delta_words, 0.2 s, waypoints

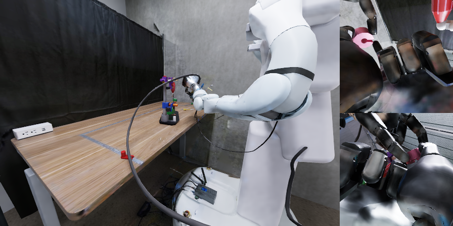R 154 29 889, -32 -86 -40, 88 -43 22, 30, tips -23 -141 244, -22 -183 245, -5 -143 145, 21 -137 143, 37 -147 131. L 148 27 890, -6 31 95, -49 -84 25, 37, tips -45 143 232, -44 191 230, -20 155 132, 0 156 130, 15 166 116. Camera 294, 0 26 97, 100 0 0

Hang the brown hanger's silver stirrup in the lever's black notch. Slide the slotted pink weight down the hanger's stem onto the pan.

R up 2 tipaway 0 close 30m500500500r500500500l500500500 L right 2 up 6 near 22 tipaway 0 open 3t500500500i500499500r500500500
